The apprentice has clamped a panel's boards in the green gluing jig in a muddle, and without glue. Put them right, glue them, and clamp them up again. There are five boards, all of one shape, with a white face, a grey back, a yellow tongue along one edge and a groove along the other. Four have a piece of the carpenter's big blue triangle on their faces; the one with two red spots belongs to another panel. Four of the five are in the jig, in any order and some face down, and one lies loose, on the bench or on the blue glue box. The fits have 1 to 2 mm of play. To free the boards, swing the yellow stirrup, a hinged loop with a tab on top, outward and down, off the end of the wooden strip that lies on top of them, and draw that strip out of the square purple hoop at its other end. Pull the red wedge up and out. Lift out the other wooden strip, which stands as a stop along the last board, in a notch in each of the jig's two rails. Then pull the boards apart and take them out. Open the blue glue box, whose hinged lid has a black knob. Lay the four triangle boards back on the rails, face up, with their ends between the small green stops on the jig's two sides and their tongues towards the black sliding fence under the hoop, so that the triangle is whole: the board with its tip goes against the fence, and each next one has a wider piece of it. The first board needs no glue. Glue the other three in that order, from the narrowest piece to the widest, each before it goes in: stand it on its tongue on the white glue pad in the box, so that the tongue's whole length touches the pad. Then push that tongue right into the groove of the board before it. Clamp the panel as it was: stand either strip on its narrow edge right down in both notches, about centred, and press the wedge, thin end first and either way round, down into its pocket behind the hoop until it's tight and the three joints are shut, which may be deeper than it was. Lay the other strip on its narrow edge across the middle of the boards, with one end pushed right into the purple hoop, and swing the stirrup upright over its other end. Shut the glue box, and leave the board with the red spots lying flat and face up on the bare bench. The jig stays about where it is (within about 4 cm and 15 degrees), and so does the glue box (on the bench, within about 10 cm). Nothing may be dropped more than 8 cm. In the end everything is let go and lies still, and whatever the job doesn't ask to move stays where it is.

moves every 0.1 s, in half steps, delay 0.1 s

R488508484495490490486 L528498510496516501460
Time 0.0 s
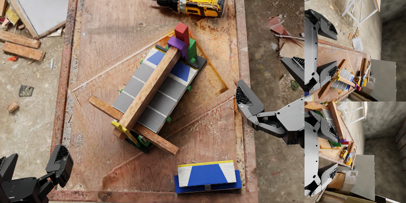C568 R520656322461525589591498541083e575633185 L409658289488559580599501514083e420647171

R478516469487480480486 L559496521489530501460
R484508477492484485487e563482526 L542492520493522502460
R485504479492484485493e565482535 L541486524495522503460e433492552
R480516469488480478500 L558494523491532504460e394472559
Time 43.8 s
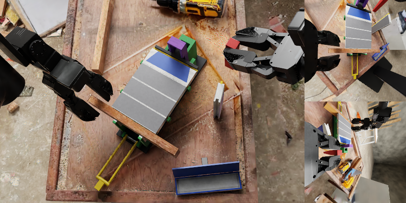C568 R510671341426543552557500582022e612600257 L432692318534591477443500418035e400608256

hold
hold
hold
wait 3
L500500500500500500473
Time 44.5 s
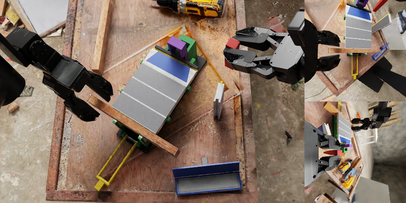C568 R510671341426543552557500582022e612600257 L432693318534591477443500418035e400608256

L501502502500500500473
L501502502500500500480
L502500501500500500490
L500500500500500500490
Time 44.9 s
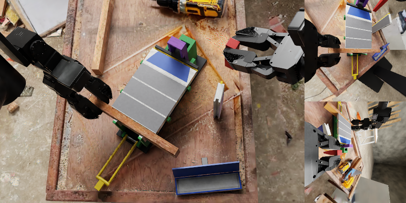C568 R510671341426543552557500582022e612600257 L432693318534591476443500418019e400608256

L500500500500500500490
L500470500
L500440500
L499418504
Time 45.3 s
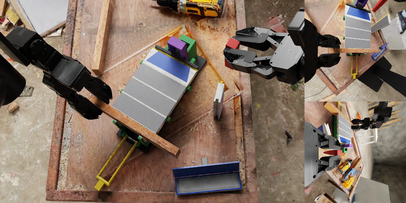C568 R510671341426543552557500582022e612600257 L432688317534591476443499418019e398606255

L496418505
L488448521502484501490
L476478539502468501490
L469494541502460501490
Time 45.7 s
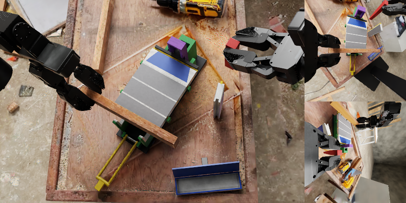C568 R510671341426543552557500582022e612600257 L430679321535591480452499412019e392602253

L469494541502460501490
L471492542501460498490
L473492542501460498490
L471494542500460500490
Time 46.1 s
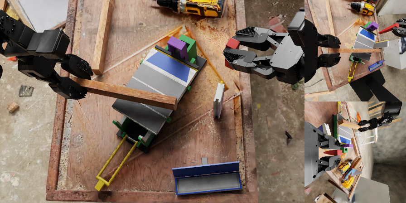C568 R510671341426543552557500582022e612600257 L424678329540591491479500402019e390601252

L472494540500462500490
L479494538501462498490
L481494536501460498490
L489496532501460498490
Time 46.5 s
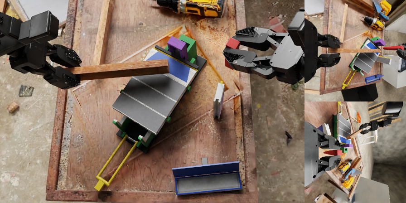C568 R510671341426543552557500582022e612600257 L419678337540591503508500400019e390601252

L494498527501462498490
L502502523500462500490
L507502521500462500490
L518502516501462498490
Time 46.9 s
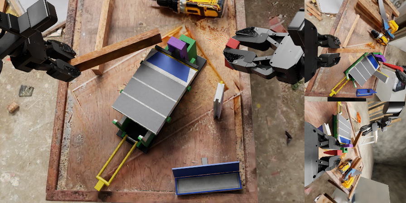C568 R510671341426543552557500582022e612600257 L419680342537592514535500407019e390602251

L523504513501462498490
L530506511501462498490
L535506510501462498490
L538506507501464496490
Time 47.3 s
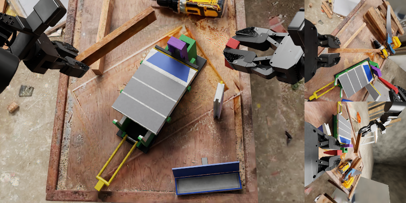C568 R510671341426543552557500582022e612600257 L423682345531592525561501421019e392606251

L538508507501464496490
L538508507499462498490
L540506507499462498490
L539506509501462496490
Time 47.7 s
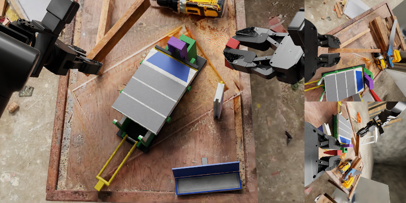C568 R510671341426543552557500582022e612600257 L428684347522592533580502441019e399613252

L540508507501462496490
L540514505499462496490
L541518508500462494490
L536540506500462494490
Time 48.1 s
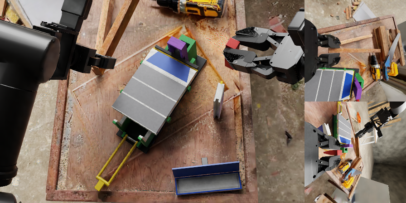C568 R510671341426543552557500582022e612600257 L435687349512591539594502465019e411621253

L532554503500466494490e562536495
L525544499497478495490e530516496
L513534499499490496490
L505530505
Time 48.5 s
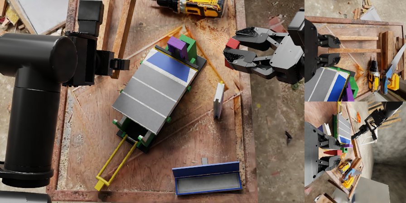C568 R510671341426543552557500582022e612600257 L439696349508591540598500481019e420627252

L500534500500498500490
L500530500
L502522501e483492501
L504516501500498500490e479490502
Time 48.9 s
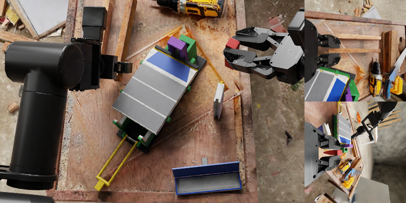C568 R510671341426543552557500582022e612600257 L441703349508591540598499481019e420627252

L493510504
L496506505
L499508504
L499510504
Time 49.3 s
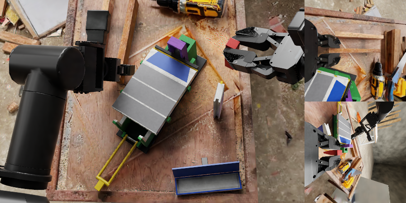C568 R510671341426543552557500582022e612600257 L440705349507591540598500483019e418626252

L498510501e485492502
L500504500e485492502
L494502498
L494502498
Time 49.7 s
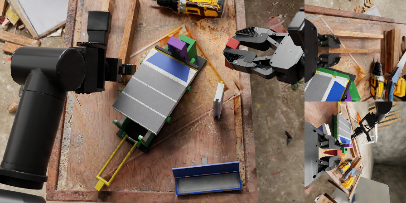C568 R510671341426543552557500582022e612600257 L440706350508591541598500482019e417625253

L494502498
L495502496
L495502496
L495502496
L495502496
L495502496
L497502497
hold
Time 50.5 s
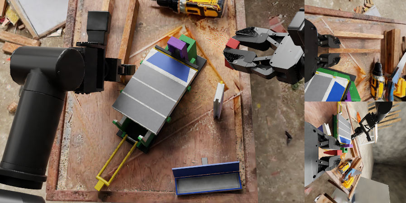C568 R510671341426543552557500582022e612600257 L440706350507591541598500482019e417625252

hold
L498502499500498500514
L498502499500498500512
L502500501500500500510
L503496505
